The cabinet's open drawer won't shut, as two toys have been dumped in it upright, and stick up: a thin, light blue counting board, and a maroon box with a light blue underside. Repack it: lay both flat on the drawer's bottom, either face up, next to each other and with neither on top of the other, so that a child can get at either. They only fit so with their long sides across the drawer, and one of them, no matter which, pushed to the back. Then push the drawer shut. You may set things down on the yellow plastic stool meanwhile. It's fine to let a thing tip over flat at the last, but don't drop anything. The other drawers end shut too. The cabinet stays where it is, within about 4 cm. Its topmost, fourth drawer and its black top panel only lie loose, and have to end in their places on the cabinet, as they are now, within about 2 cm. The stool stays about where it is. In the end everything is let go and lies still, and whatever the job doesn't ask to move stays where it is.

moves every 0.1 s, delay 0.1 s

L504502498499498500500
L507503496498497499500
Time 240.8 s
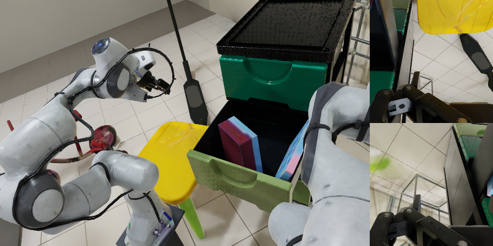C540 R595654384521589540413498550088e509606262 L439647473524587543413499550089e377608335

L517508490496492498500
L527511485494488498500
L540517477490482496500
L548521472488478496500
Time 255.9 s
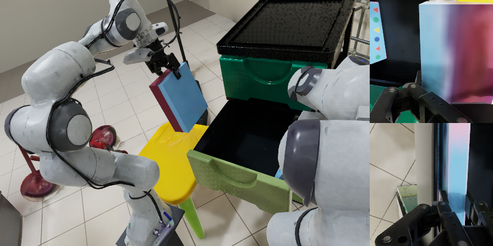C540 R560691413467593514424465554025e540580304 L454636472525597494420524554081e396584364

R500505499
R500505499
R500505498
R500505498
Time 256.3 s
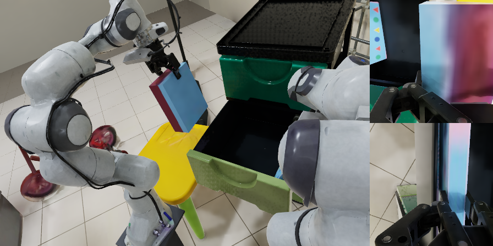C540 R560691414467593514423465553025e540580304 L454636472525597494420524554081e396584364

R500505498
R500505498
R500505498
R500505498
R500505498
R501505498
R501505498
R501505498
R501505498
R501505498
R497501499500500498490
R494497500499500498490
R486488504497499496490
R480480507496499494490
R470477513494496491490
R465473519492493488490
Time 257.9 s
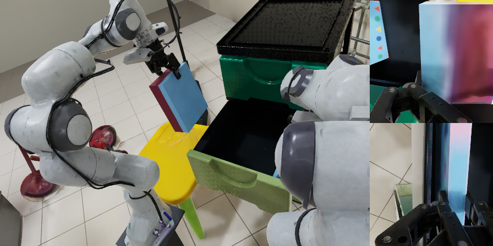C540 R554690416470595511420469551025e539580305 L454636472525597494420524554081e396584364

R457472527491486484490
R451472535491481482490
R452477536492475483490
R456481535493472485490
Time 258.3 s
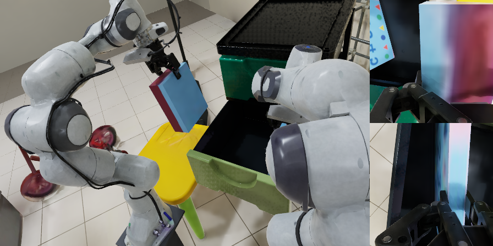C540 R539686424485599502407485534025e537579310 L454636472525597494420524554081e396584364

R466485532495470486490
R474486531496467487490
R482486531499465487490
R485485531500464486490
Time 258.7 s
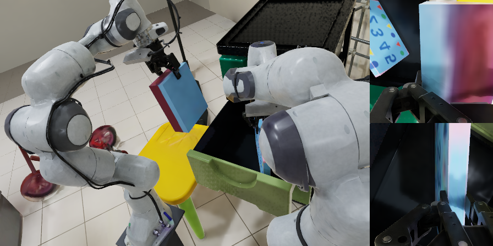C540 R526686431497600495400497501025e536579321 L454636472525597494420524554081e396584364

R491486530502465485490
R495486529504465483490
R503487528507466482490
R508487528509466482490
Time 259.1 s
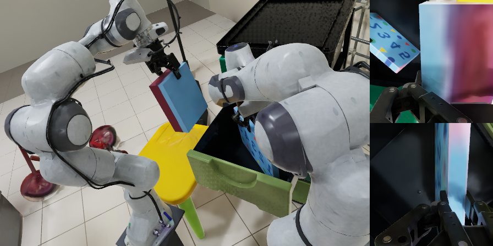C540 R521687438511599499407510463025e536580327 L454636472525597494420524554081e396584364

R512488528511467481490
R515489526513467481490
R518493525514471481490
R520496523516475481490
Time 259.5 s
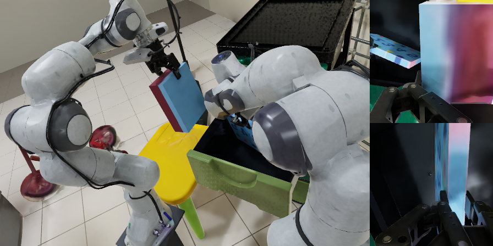C540 R522689445524596515428528436025e535580329 L454636472525597494420524554081e396584364

R522498522516481483490
R522498521516487485490
R523498520515492487490
R523497522515496489490
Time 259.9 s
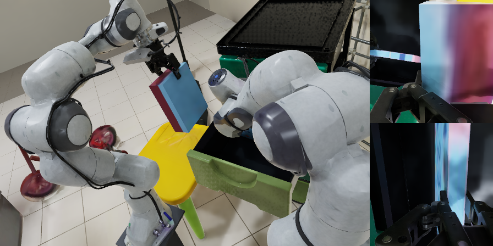C540 R526693449533589532447545428025e535581329 L454636472525597494420524554081e396584364

R522497523514498490490
R521497524514499492490
R520496523512500493490
R519495522510500494490
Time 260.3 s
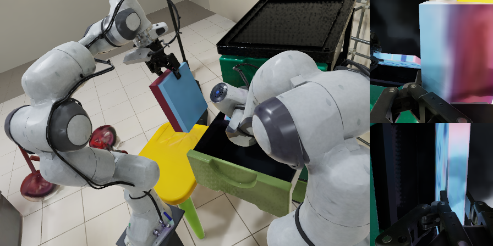C540 R529698453537583541454555431025e536581333 L454636472525597494420524554081e396584364

R518494521509501495490
R518493522509502496490
R518494524508502496490
R519496526508502497490
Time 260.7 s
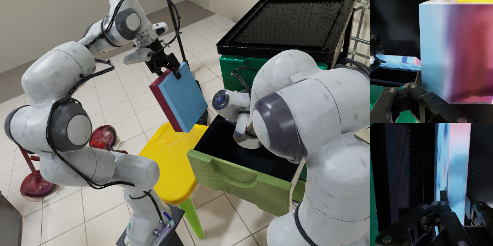C540 R531700455539580545457559432025e537582336 L454636472525597494420524554081e396584364

R519496525507502497490
R518497524507503498490
R516495520506503498490
R515494517505503498490
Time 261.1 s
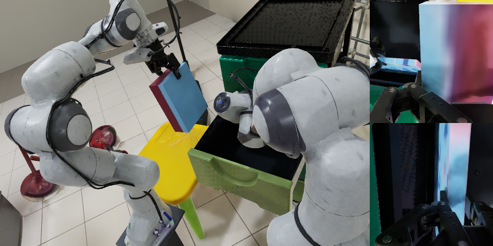C540 R533701458540578548458562434025e537583338 L454636472525597494420524554081e396584364

R513494515504503499490
R512493514504503499490
R511497512504503499514
R510501510504503499509
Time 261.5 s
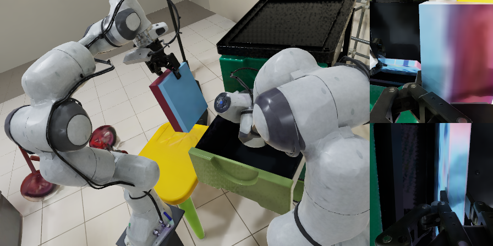C540 R533701459540578548458562434025e538583340 L454636472525597494420524554081e396584364

R507510505504503499519
R504517501504503499512
R502525498503502500522
R500531496502502500514
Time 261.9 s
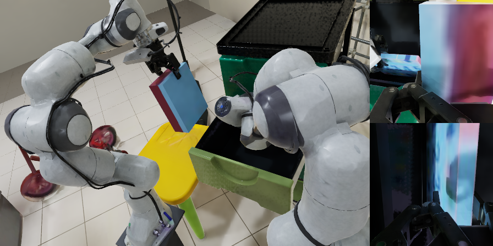C540 R532708457540579546457561433044e538584343 L454636472525597494420524554081e396584364

R500536498502502500525
R500540499502502500514
R502542503502502500515
R503543506503502500500
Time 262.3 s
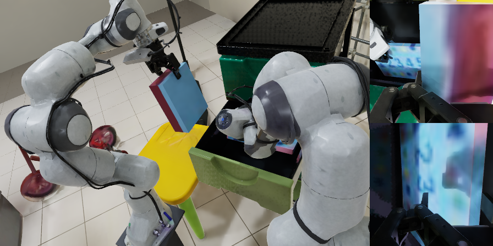C540 R530723451539582543456557431070e539588351 L454636472525597494420524554081e396584364

R506535512504502500500
R506530515505502499500
R504519512505502499500
R500510508506502498500
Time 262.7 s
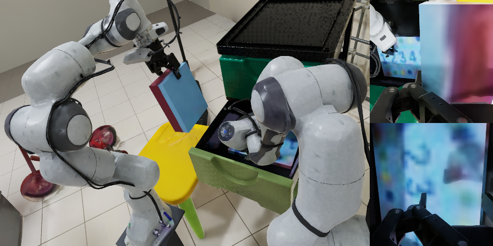C540 R529736450537583542455555430074e540592359 L454636472525597494420524554081e396584364

R499499506506502498500
R500491505507502497500
R504487507507502497500
R508487508507502497500
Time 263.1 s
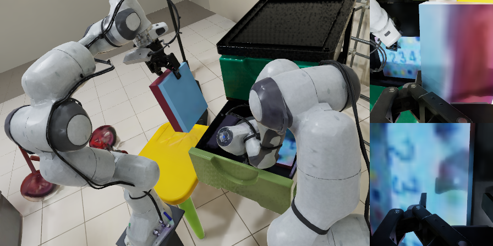C540 R525739448536583542454555430074e539594362 L454636472525597494420524554081e396584364

R511487508506502496500
R513487509506502496500
R513487509506502496500
R512487509506502497500
R512487509506502497500
R512487509506502497500
R512487509506502497500
R512487509506502497500
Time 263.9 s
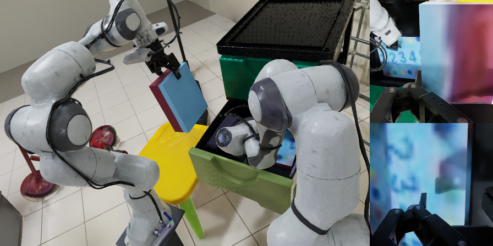C540 R525739448537583542454556430074e539594362 L454636472525597494420524554081e396584364

R511487508506502497500
R507488506504501498500
R503490504503501498500
R501493502
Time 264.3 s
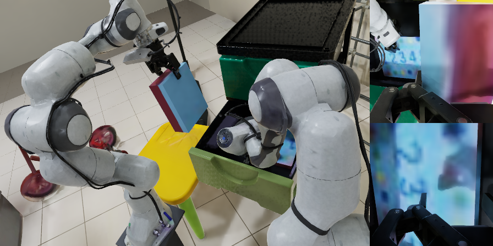C540 R528737450539581544454559433074e539594361 L454636472525597494420524554081e396584364

R501495501
R501496501
R502496501
R502496501
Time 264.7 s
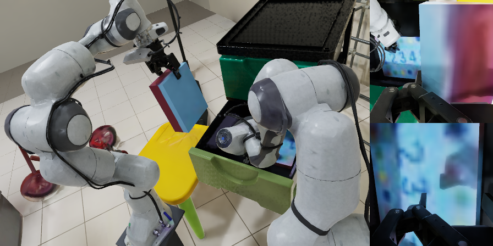C540 R528737450540580545455559434074e538594361 L454636472525597494420524554081e396584364

R501496501
R500496501
R500497500
hold
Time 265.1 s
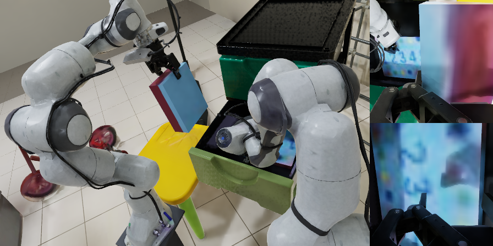C540 R528736450540580545455560434074e538593361 L454636472525597494420524554081e396584364

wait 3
R503501502
R505501506
R508502511
R510503517
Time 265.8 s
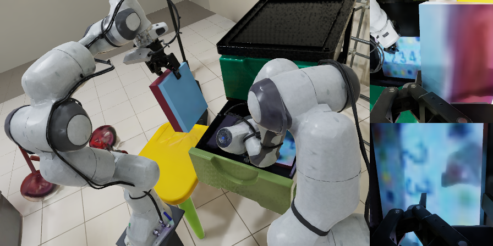C540 R529736451540580545455560434074e538593361 L454636472525597494420524554081e396584364

R511503519
R510505520
R506507516
R502508513498498501500
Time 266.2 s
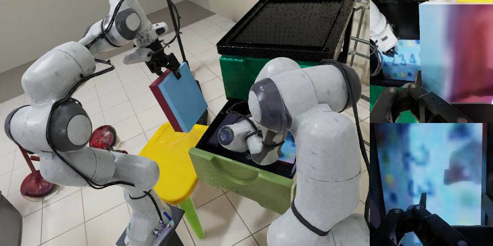C540 R532735453542578546454562436074e539593361 L454636472525597494420524554081e396584364

R500510511498497501500
R499510510498497502500
R499510510498498502500
R499510510498498502500
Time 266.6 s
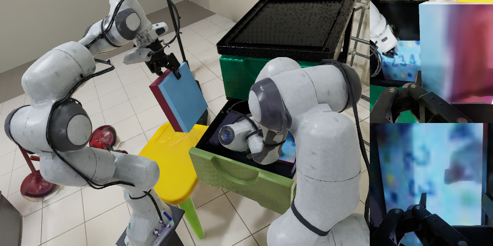C540 R532735454542578546455562436074e539594361 L454636472525597494420524554081e396584364

R499510510498498502500
R499510510498498502500
R499510510498498502500
R499510510498498502500
R499510510498498502500
R500509509498498501500
R501508506
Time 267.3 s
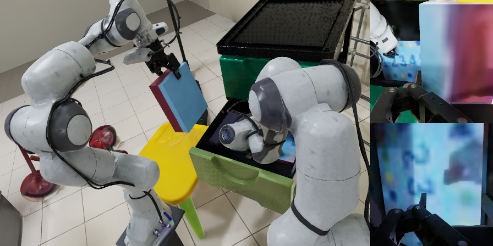C540 R532736455540579546455561435074e539594362 L454636472525597494420524554081e396584364

R501505504
R501503501
hold
hold
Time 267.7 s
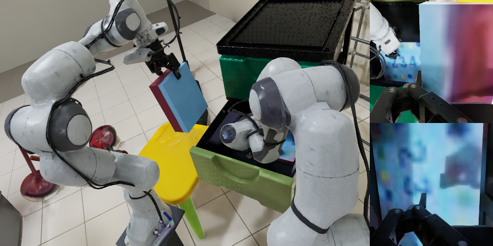C540 R532737456540579546455561434074e540596364 L454636472525597494420524554081e396584364

hold
R500494498
R500489496
R498473492
R496457487
